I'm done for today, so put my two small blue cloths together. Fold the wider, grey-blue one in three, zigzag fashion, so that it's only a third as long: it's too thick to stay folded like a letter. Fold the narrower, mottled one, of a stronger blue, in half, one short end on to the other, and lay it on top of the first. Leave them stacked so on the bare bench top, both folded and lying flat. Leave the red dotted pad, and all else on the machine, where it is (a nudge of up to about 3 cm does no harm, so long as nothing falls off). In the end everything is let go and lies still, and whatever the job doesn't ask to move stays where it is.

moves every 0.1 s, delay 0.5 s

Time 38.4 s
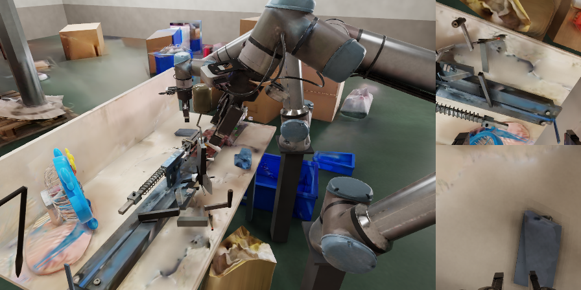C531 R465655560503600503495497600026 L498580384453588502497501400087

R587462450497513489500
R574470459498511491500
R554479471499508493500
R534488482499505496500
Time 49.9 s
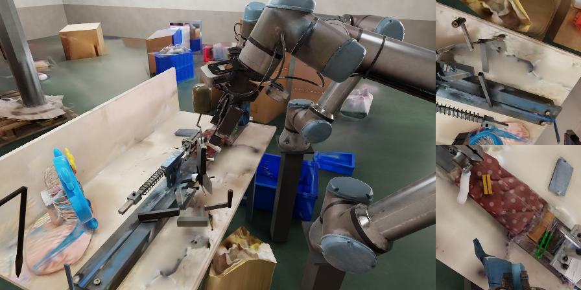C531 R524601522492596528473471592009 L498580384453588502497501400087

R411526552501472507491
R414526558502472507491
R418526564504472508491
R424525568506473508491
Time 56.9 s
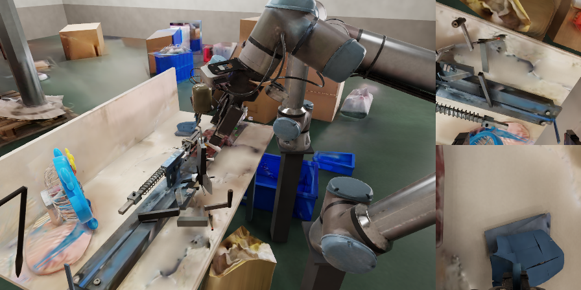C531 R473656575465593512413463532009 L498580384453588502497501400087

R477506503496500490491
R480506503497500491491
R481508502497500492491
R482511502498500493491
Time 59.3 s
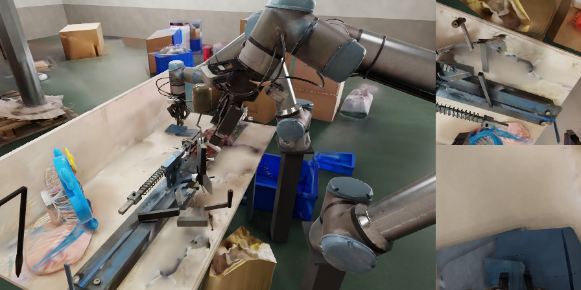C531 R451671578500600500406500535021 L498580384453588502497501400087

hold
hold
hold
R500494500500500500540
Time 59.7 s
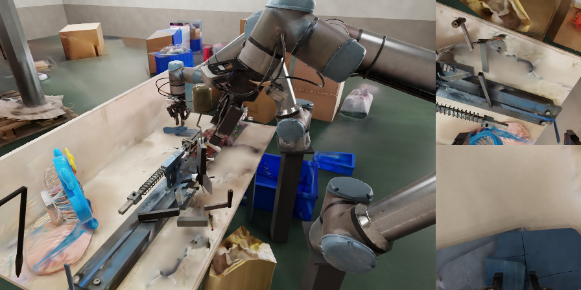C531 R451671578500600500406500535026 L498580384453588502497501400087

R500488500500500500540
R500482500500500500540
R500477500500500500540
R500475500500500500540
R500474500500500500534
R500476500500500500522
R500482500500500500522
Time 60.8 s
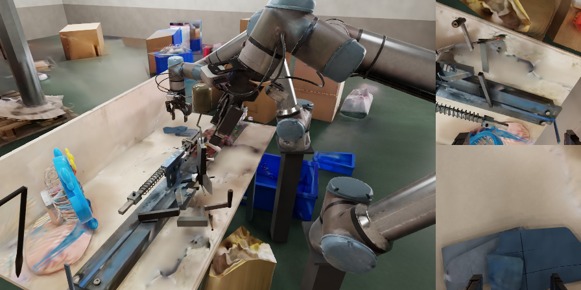C531 R451665578500600500406500535070 L498580384453588502497501400087

R500498500
hold
R508485499
R527457496
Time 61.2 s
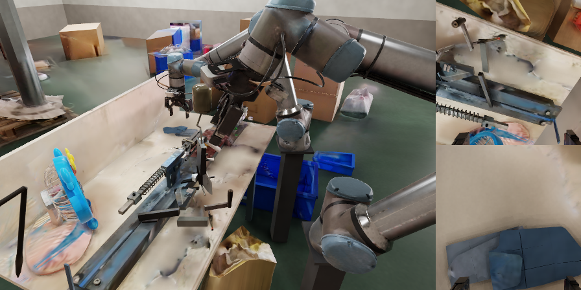C531 R451662578500600500406500535087 L498580384453588502497501400087

R547431493
R554427491
R544442493
R530463495
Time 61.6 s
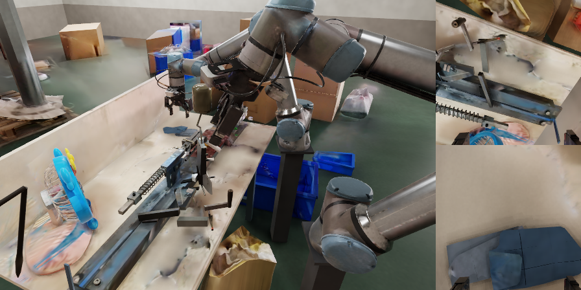C531 R451661578500600500406500535087 L498580384453588502497501400087

R517481497
R509492498
R505497499
R503500500
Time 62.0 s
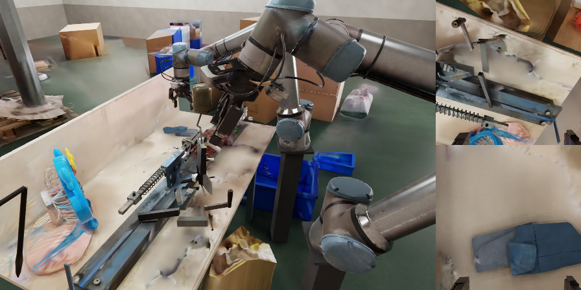C531 R459648577500600500406500534087 L498580384453588502497501400087

hold
R499502501
R499502500
R498502500
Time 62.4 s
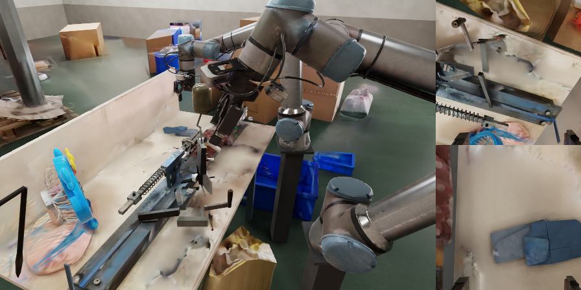C531 R465640576500600500406500534087 L498580384453588502497501400087

R498502500
R498501500
hold
hold
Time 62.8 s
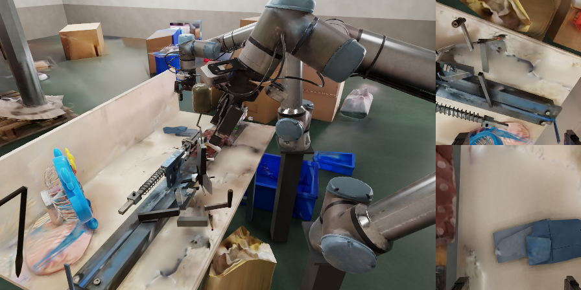C531 R465640576500600500406500535087 L498580384453588502497501400087

hold
hold
hold
hold
hold
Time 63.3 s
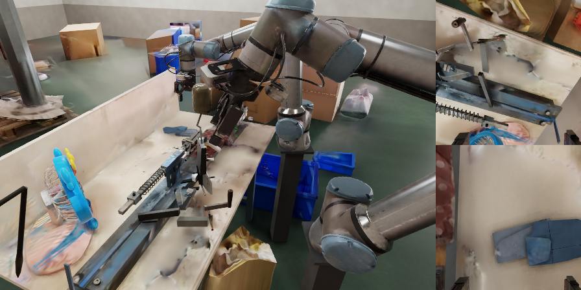C531 R465641576500600500406500535087 L498580384453588502497501400087

hold
R493511503500502499500
R476536510498506496500
R461563516497510494500
R457572517497511493500
R466559513498509495500
R478541508499506496500
R488523504499503498500
R494512502
R497506502
R499504501
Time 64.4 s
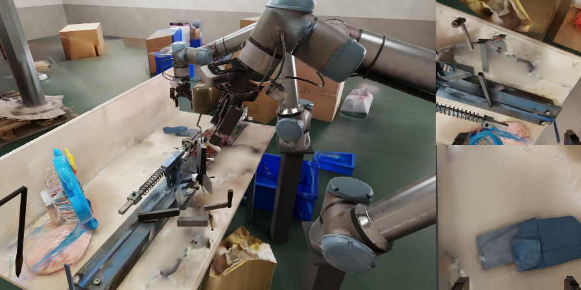C531 R458652579504600498409505541087 L498580384453588502497501400087

R499502501
hold
hold
hold
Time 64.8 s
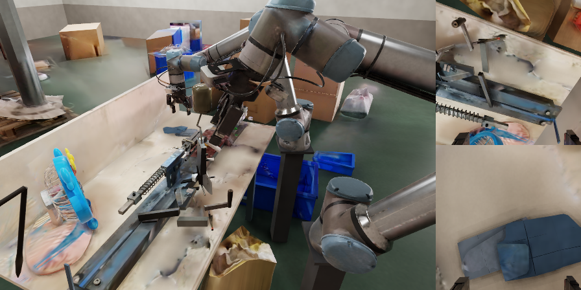C531 R454659580506600497410507544087 L498580384453588502497501400087

hold
R499505499501500500460
R497510498501500500460
R495516497500500500460
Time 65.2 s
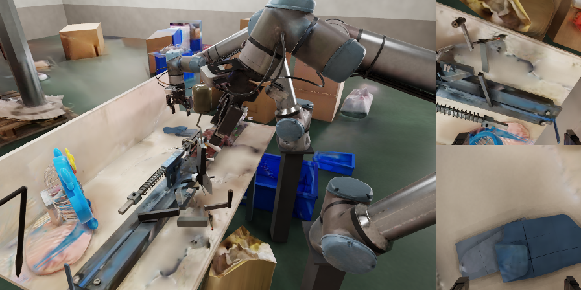C531 R453660580506600496410507544087 L498580384453588502497501400087

R494521496
R493523496500499500469
R492524495500499500484
R493522495
R495522496500499500482
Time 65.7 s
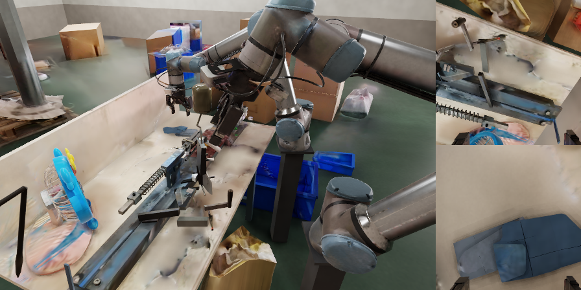C531 R453660581506600497410507544081 L498580384453588502497501400087

R497523497500500499485
R499523498500500499486
R500521498500500499486
R501518499
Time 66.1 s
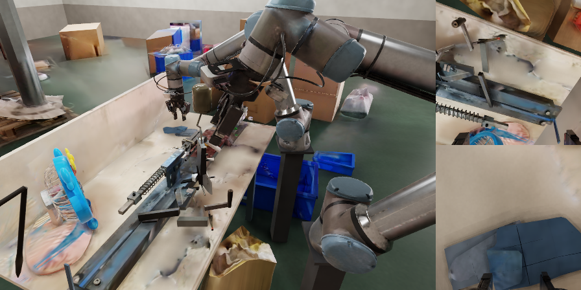C531 R451665580506600497410507544046 L498580384453588502497501400087

R501514499
R501510499
R501507499500500500470
R501504499500500500470
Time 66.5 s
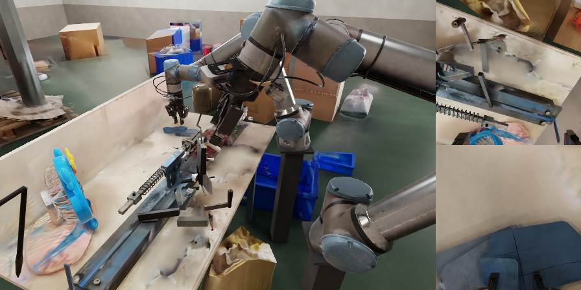C531 R450671579506600497410507543032 L498580384453588502497501400087

R501503499500500500470
R501502499
R501501499500500500482
R501501499500500500490
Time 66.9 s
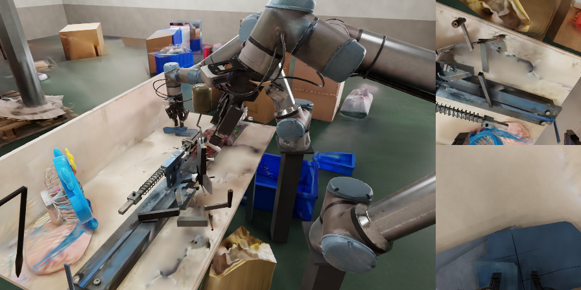C531 R450674579506600497410507543030 L498580384453588502497501400087

R501501499500500500490
R501500499500500500490
hold
hold
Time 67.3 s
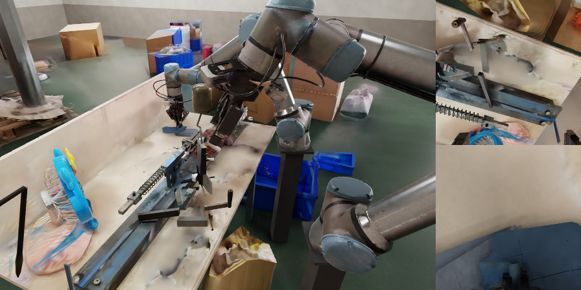C531 R450675579506600497410507543010 L498580384453588502497501400087

hold
hold
R500493500501500501490
R501487499501499503490
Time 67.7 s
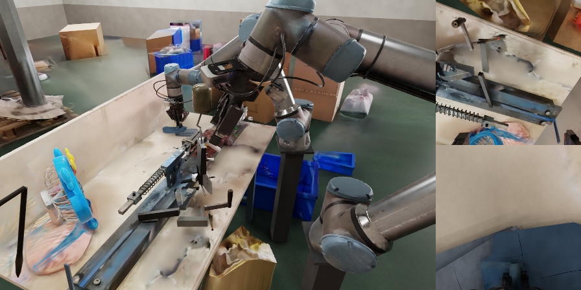C531 R450675579506600497410507543010 L498580384453588502497501400087

R502482499502499504490
R502479499502499505490
R502477499503499505490
R502476498503499505490
R502476498503499505490
R503476498503498505490
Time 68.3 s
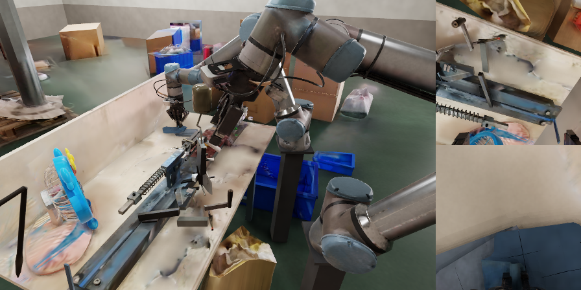C531 R450674579505600497410506543010 L498580384453588502497501400087

R504477499503498506490
R506477499503498507490
R507477499504498508490
R508477500504498509490
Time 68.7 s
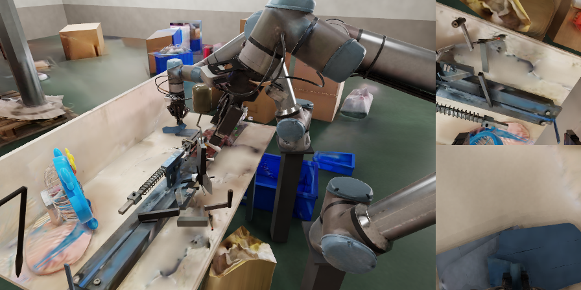C531 R451668578501600499410501543010 L498580384453588502497501400087

R508477500504498509490
R508477500504497509490
R508478500504497509490
R512482499504497508490
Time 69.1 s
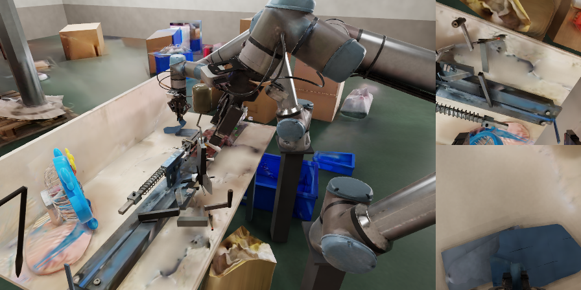C531 R452663578496600502409496541010 L498580384453588502497501400087

R515486499503498508490
R519490498503498508490
R521493498503498509490
R522494498504498509490
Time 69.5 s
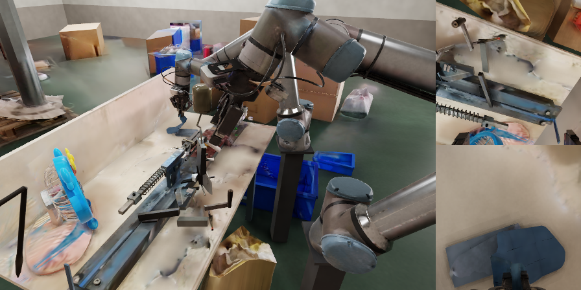C531 R453657578489599505409488539010 L498580384453588502497501400087

R523494498504498509490
R522494498504498509490
R518496498503498507490
R517498498502498506490
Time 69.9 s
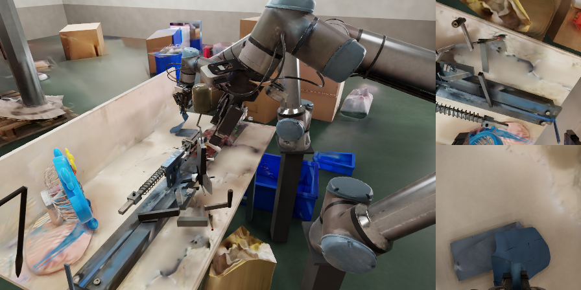C531 R457653577482598507409480537010 L498580384453588502497501400087

R516500499502499505490
R516501499502499505490
R515501499502499504490
R515502499502499504490
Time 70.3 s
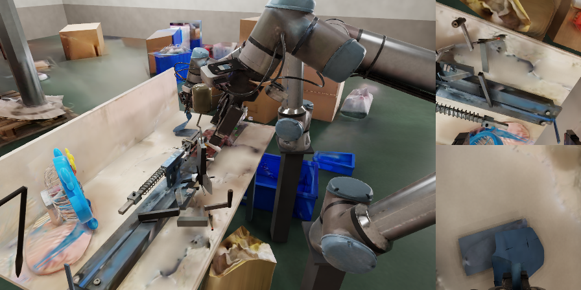C531 R462652576474596510410472535010 L498580384453588502497501400087

R513502499501499504490
R512502499501499503490
R511502499501500503490
R510501499501500503490
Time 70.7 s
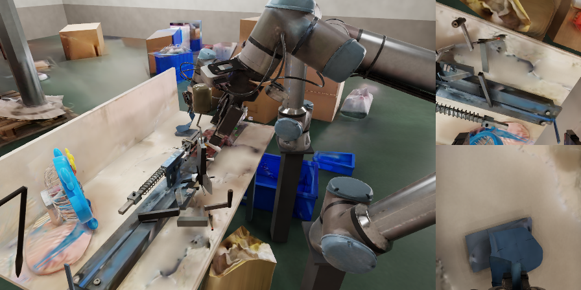C531 R466651576470595511411468533010 L498580384453588502497501400087

R509501500
R508501500501500502490
R507501500
R507501500501499502490
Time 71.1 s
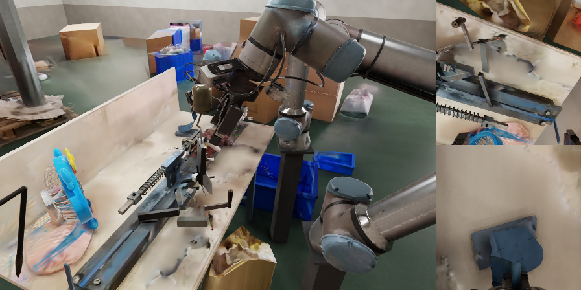C531 R469652576466593512412464532009 L498580384453588502497501400087

R506501500
R506501500
R505501500501500502490
R505501500
